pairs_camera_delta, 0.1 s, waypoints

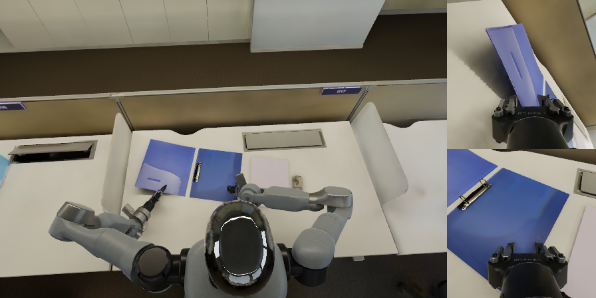R 48 196 1440, -23 -2 97, 91 -35 21, 44. L -322 210 1410, 34 -53 78, 56 -55 -62, 45. Camera 1344, 0 -52 -85

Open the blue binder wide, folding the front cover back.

R: position x=+30 y=-7 z=-31 rotation rx=+0.1 ry=+3.8 rz=+5.9 grip=+1 | L: position x=+0 y=+29 z=-29 rotation rx=-0.3 ry=-0.1 rz=-0.1 grip=+3
